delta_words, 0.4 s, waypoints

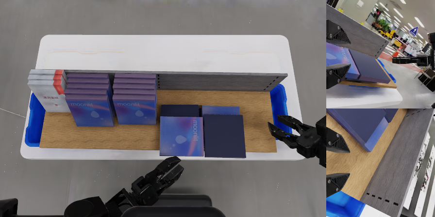R 387 809 205, -43 64 64, 82 -1 57, 39. L 44 785 61, 76 17 62, 27 79 -55, 37. Camera 1002, 0 95 30, 100 0 0

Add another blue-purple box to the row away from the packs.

R down 1 tipaway 0 close 1 L right 89 down 59 near 11 tipaway 24 ccw 1 tipleft 13 open 1
